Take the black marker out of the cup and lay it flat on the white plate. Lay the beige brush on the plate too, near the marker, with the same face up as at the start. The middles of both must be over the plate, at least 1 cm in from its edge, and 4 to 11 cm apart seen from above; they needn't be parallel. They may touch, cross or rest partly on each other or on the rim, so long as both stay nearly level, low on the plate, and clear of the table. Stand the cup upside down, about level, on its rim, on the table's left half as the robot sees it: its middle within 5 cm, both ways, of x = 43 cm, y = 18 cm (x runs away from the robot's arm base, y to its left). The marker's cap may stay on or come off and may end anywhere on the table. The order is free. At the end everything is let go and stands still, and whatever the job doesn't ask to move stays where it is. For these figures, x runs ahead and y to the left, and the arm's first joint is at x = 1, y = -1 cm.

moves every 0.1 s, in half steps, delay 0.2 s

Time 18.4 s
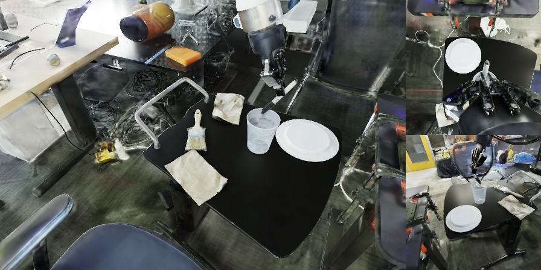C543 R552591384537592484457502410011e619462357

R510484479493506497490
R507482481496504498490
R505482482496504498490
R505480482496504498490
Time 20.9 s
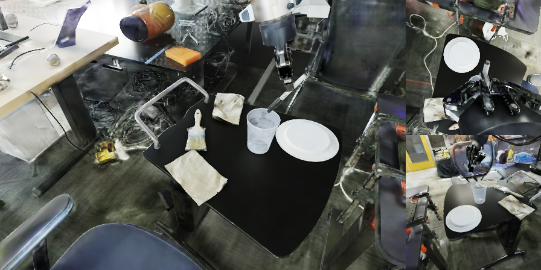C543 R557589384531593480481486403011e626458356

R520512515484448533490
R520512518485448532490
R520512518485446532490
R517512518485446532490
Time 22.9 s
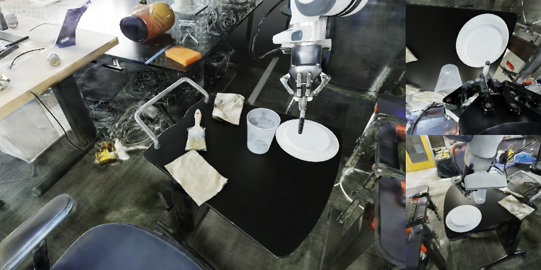C543 R573614392504589455593479469011e628464372

R498580526485452532490
R498580523486454529490
R499570520488462522490
R497564517492472517490
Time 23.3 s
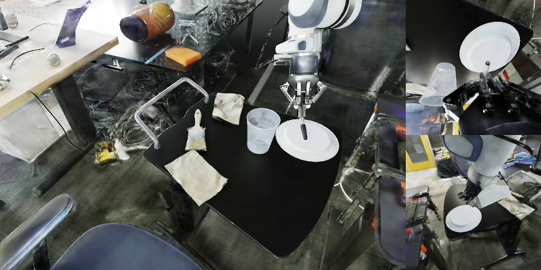C543 R575623394503586448599491491011e626470381

R496556515495478511490e502552559
R497550514498482508490e508546555
R497546514500486507490
R498544516502490506490
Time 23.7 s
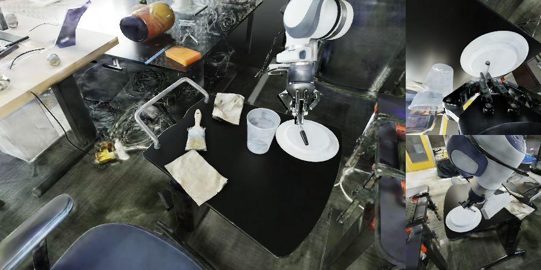C543 R575629394503583445600497501011e625475388

R498544516503490505490
R497544514503490505490e510538539
R496544512503490505490e514538542
R497538514503492505490
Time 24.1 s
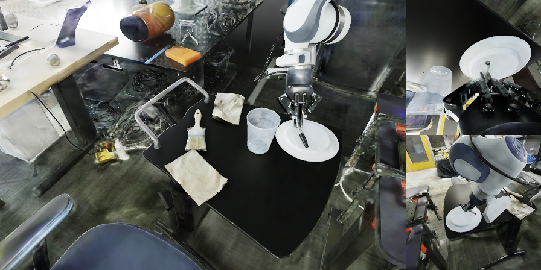C543 R575632395503583444600498503011e627479392

R497532514502494503490
R496528512
R495524511504496502490
R494522509506496501490
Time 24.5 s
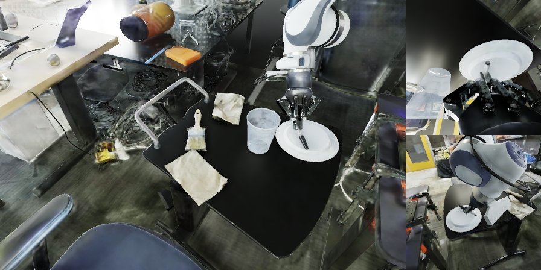C543 R575634395503582443600500505011e628481395

R497522509506496501490
R498522511506496501490
R498522511506496501490
R498522511506496501490
R500522510506496501490
R500520507
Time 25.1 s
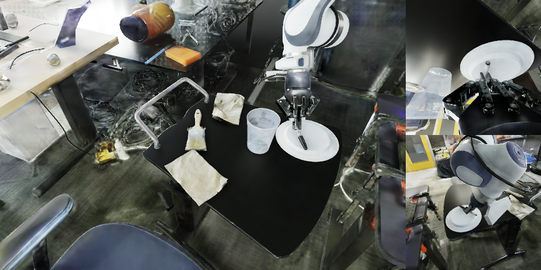C543 R575634395503583444600500505011e628481395

R498514504
R498512504
R498512504
R499512506
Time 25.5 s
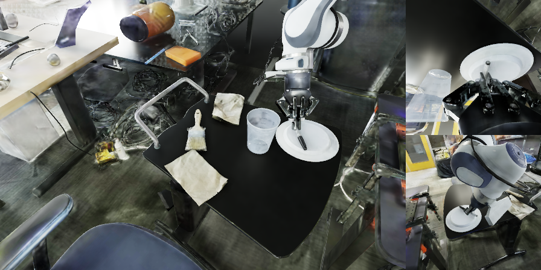C543 R575635396504583445600500507011e628482396

R499512506
R499512506
R499512506
R499512506
R499512506
R499510503
R499506503
R499504503
R499504503
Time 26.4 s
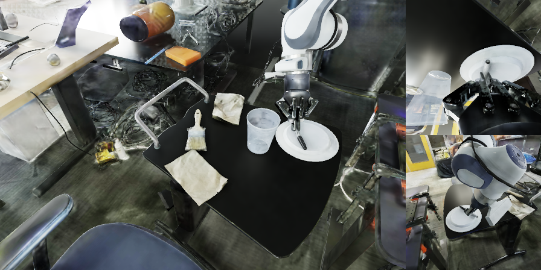C543 R574636396504583445600500507011e628482396

R499504503
R501504502
R501504502
R501504502
R501504502
R501504502
R501504502
R501504502
R501504502500500500517
R501504502500500500517
R501504502500500500517
R505500497497500499509e515506512
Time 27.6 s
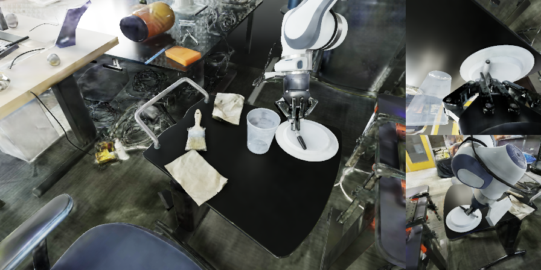C543 R574637397503584446600500507019e628483397

R504476502e525492505
R502454511
R495430513500500500500
R490408509502500499500
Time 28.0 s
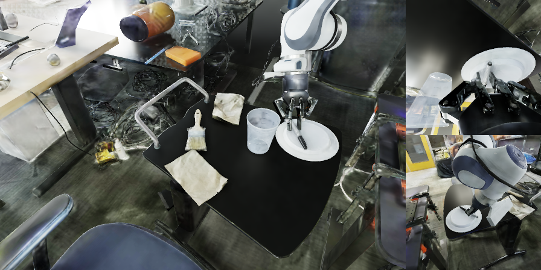C543 R573636398503584446600501506028e629483397

R483392500504498495500
R479380490508498494500e522422437
R477378484508498494500e522420429
R481380479510498493500
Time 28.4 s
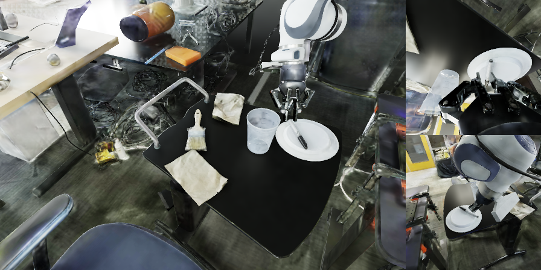C543 R568628402500586450600503505028e632479395

R490384478510498493500
R494388477510500493500
R489392476512500492500
R482396473512500492500
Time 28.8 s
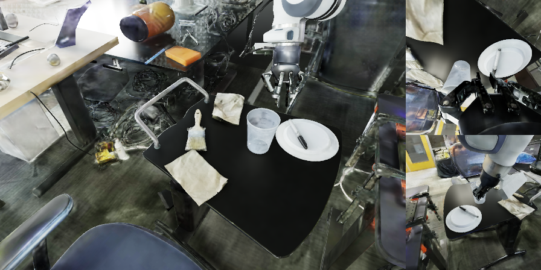C543 R560614403499590456600503504028e633471388

R467414472513500494500
R454432471513500494500
R440452473513500494500
R432468478513502494500
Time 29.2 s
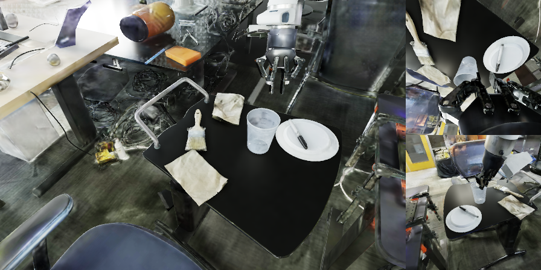C543 R552603402499593463600502503028e632466381

R424478484514502495500
R420488489514502495500
R416494494515502497500
R415498495515502497500
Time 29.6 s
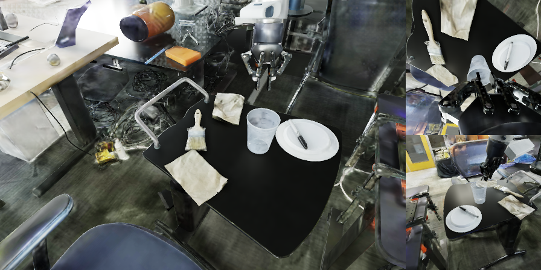C543 R542600400500595470600501502028e629466378

R413500496515502497500
R413498496514502495500
R411498497514502495500
R411498497515502497500
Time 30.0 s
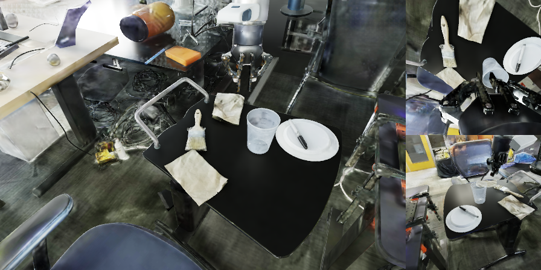C543 R528600399499598478600501501028e622470378

R415510499515502494540
R420520499515502494540
R427540499514502495540
R437554499513502494540
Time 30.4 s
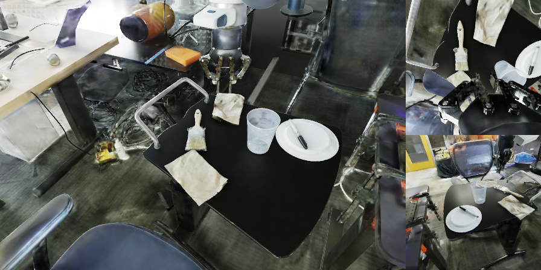C543 R513601398498599487600502500039e613477378

R442564500511502495533
R443570502512502497524
R459546504508502497515
R463542503508500497506
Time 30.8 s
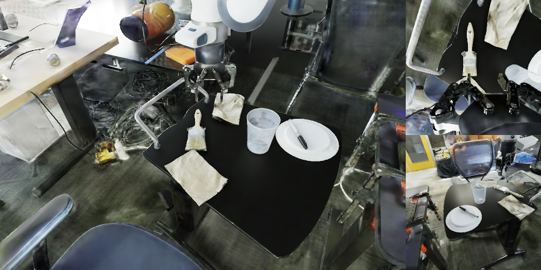C543 R504611398499600493600501499076e605485378

R467534505508500497500
R470530506509500499500
R478518503508500497500
R484516501506500498500
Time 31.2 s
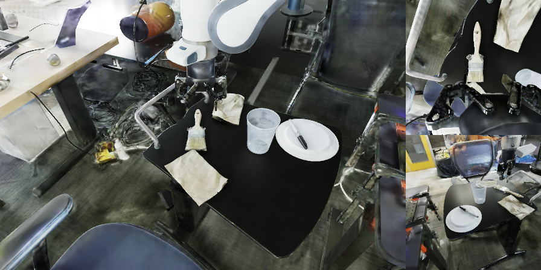C543 R499619398499600496600501499082e599492378

R487514502505500497500
R489512502
R492510503
R494508502
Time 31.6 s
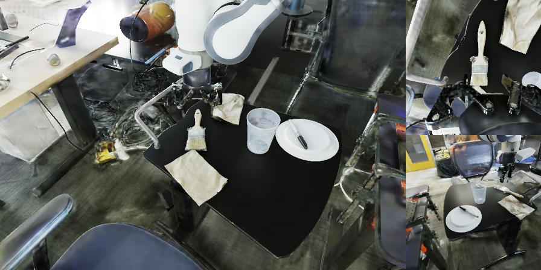C543 R496623398499600497600501499082e597496377

R494506502505500497500
R494506502505500497500
R496506501
R496500501
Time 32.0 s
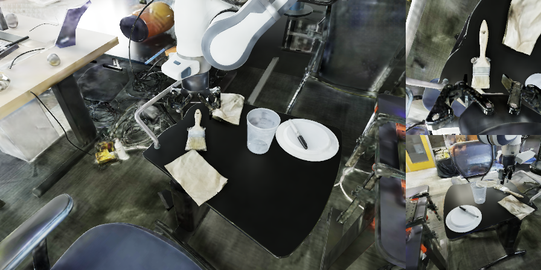C543 R495627398499600498600501498082e595499377

R498494501
R498488501
R501486502
R501484502
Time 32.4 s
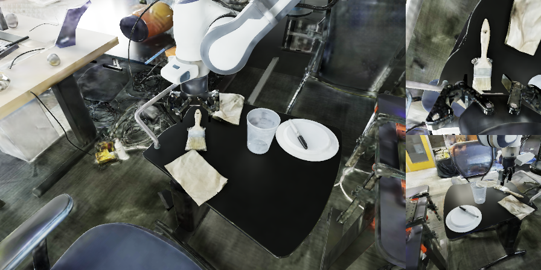C543 R495629398499600498600501498082e594501377

R503486501
R503486501
R503486501
R503486501
R503486501
R503486498
R505488497
R508488497
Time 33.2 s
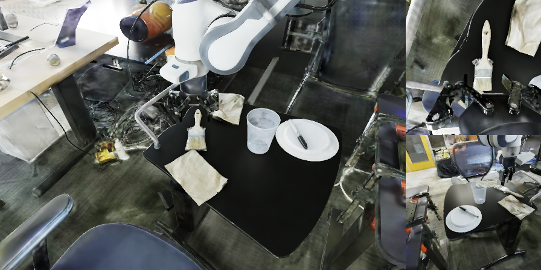C543 R494628398499600499600501499082e594501377

R509490499
R512490499
R512492499
R512492499
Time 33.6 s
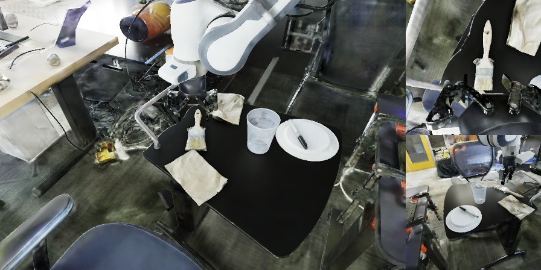C543 R494628398499600500600501499082e593501376

R512492499
R512492499
R510516491
R508540483
R507560481
R503576483
R498576489
R491568497
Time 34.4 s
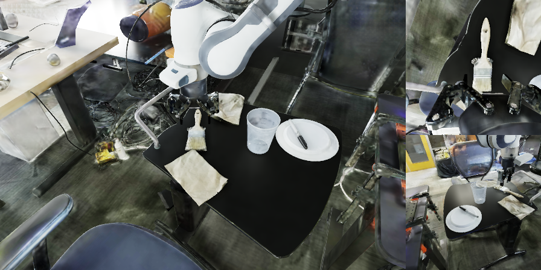C543 R496633396502600500600498499082e592503375

R485548503499502506500
R483530504500502507500
R482518502502502506500
R484512501
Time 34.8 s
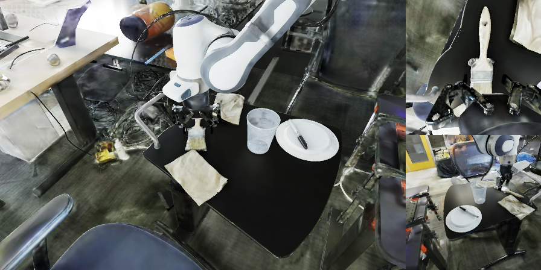C543 R497640396503600499600497498082e591506375

R486510500
R486512500
R488512501
R489512502
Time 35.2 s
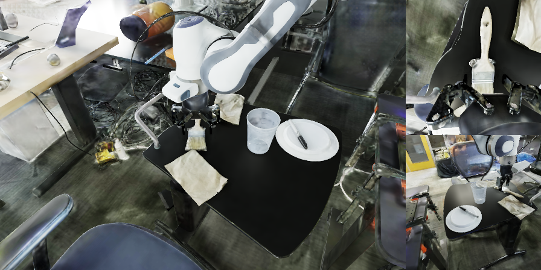C543 R496640396502600500600498498082e590507375

R489514502
R489514502
R489512502501500504460
R488512501501500504460
R488512501501500504460
R488514501501500504460
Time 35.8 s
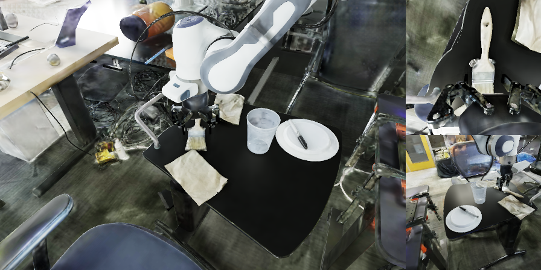C543 R496639396502600500600498498070e590507375

R490514500501500504460
R490514500501500504460
R491488511501500504460
R491464523501500504460
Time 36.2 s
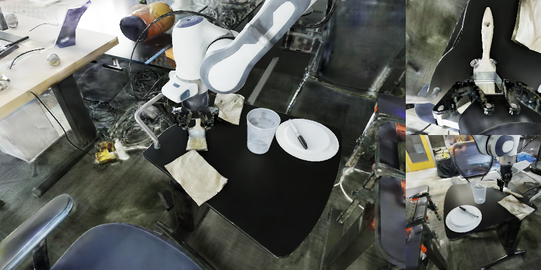C543 R496639396502600500600498497054e590507375

R494440533
R499422537
R505438525
R508460512494496499490
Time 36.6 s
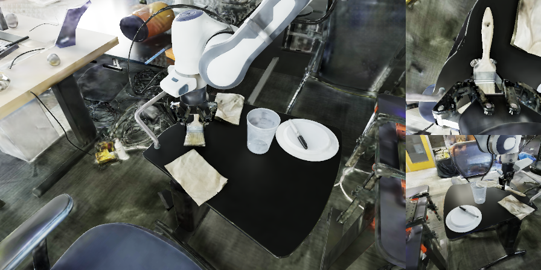C543 R494634400500600502600500496054e591505375

R511486495493494500490
R510500486492494498490
R510506483492494498490
R509504484493494500490
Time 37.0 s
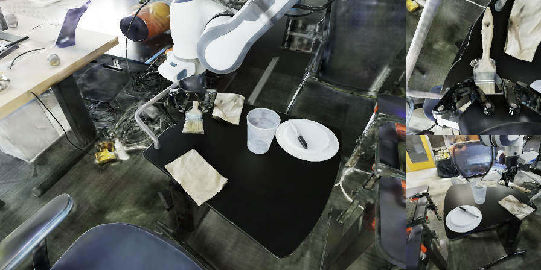C543 R494628404500600503600500496054e593502376

R506504484491496501490
R506504484491496501490
R506504484491496501490
R506504484491496501490
R506504484491496501490
R505502489493496500490
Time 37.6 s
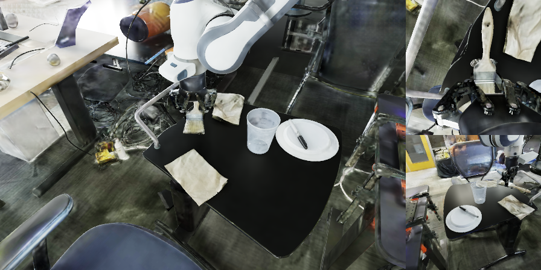C543 R494628403501600503600500496054e593502376

R503500493
hold
hold
hold
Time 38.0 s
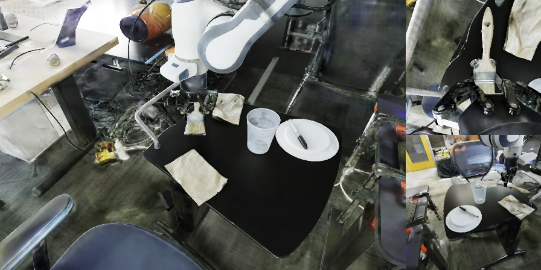C543 R495629402500600500600500497053e593502377

hold
hold
hold
hold
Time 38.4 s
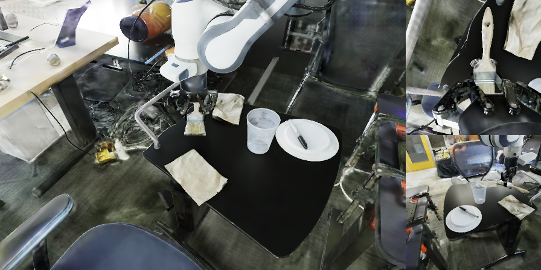C543 R495629401500600500600500498053e594501377

hold
R519478499
R538456496
R556434494501498502490
R568418493
R573410490
R576410487502496503490
R580416487
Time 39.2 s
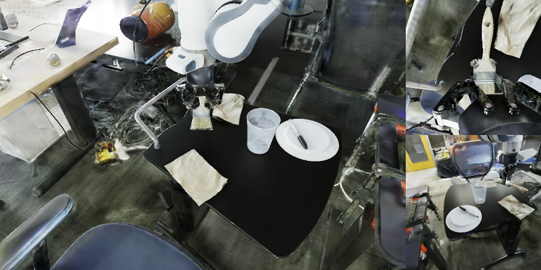C543 R501621401501600499600498498053e598493377

R582424486
R590440487
R596456485503498505490
R601472485503498505490
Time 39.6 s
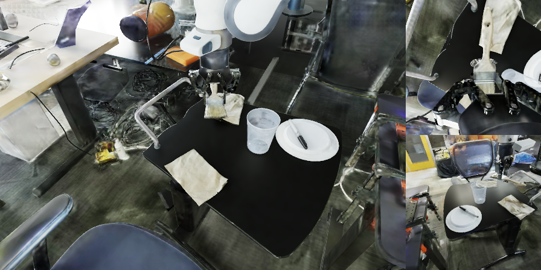C543 R513609399502600498600498500053e608479375

R604482485503498505490
R604486485503498505490
R601488485503498505490
R599486486503498508490
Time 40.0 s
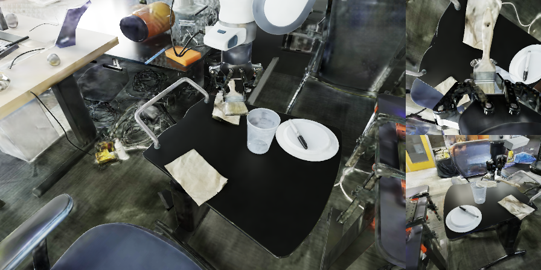C543 R528607397503600498600497501053e616470372

R596484485503498508490
R596482488504498507490
R596482488504498507490
R594482489506498508490
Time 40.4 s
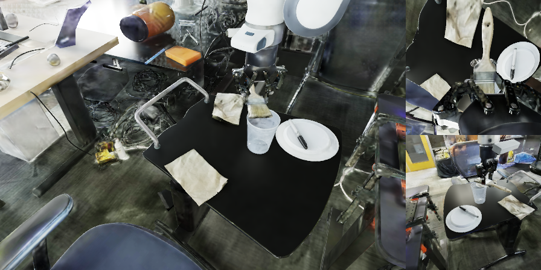C543 R543608395503600497600497503053e623464368

R593482491506498508490
R593480491506498508490
R591480492506498508490
R589486493507498507490
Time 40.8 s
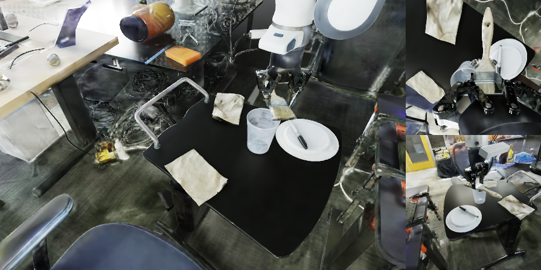C543 R558608392503600497600497504053e630458363

R588494494507498507490
R580512497507498507490
R573528497507498507490
R562542499507498507490
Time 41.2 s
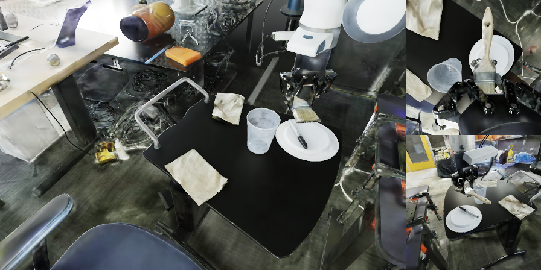C543 R573609390503600497600497505053e636455359

R557554502507496507490
R552562506506498506490
R547570502504500507490
R522552500502502506490
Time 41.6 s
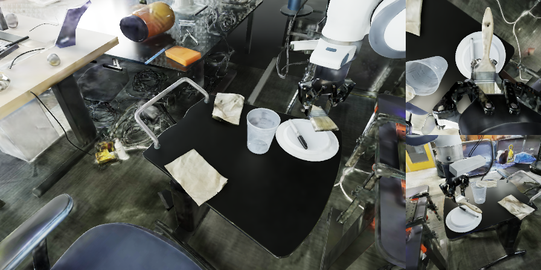C543 R585616389503600499600497507053e636456361

R511554498502502506490
R503550501503502508490
R502550503503502508490
R497538502502502506490
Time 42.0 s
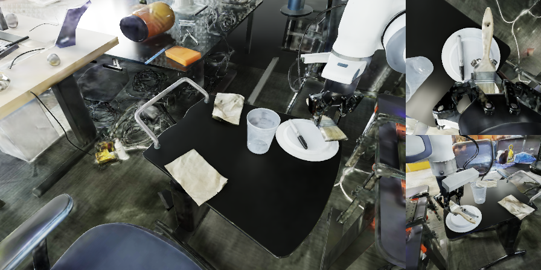C543 R592624388503600499600497508053e632459367

R491536504502502506490
R486532507503502505490
R481530511504502507490
R479528512503502505490
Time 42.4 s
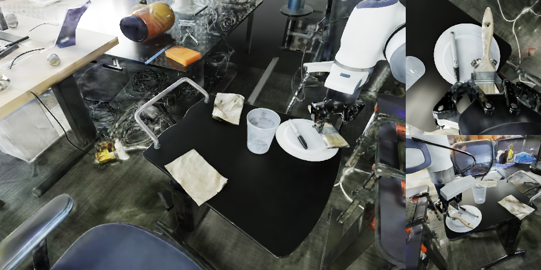C543 R594630387502600498600498508053e627463370

R479528512503502505490
R480526513503502505490
R480526513504502507490
R480526513503502505490
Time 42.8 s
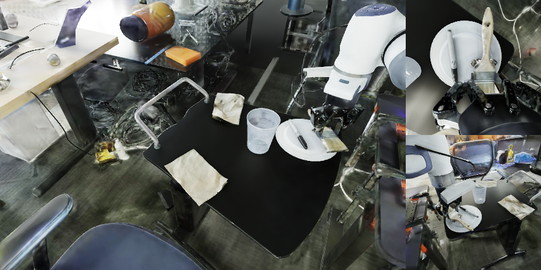C543 R595633386503600498600498508053e623465371

R480520513503502505490
R478512515503502505490
R478506515504502507490
R478504515504502507490
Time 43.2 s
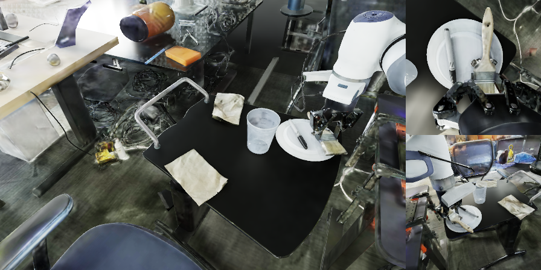C543 R595636386503600498600497508053e620467372

R480502513504502507490
R479502512503502505490
R481502511503502505490
R481502511503502505490
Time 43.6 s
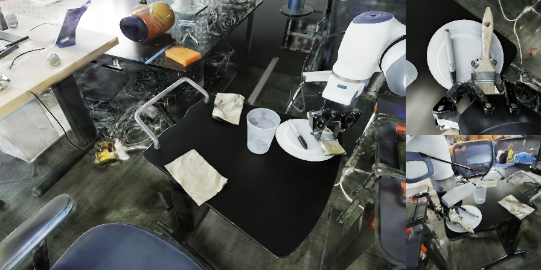C543 R595636387502600498600498508053e619468372

R481502511503502505490
R481502511503502505490
R481502511503502505490
R482502510
R488504508
R493504504
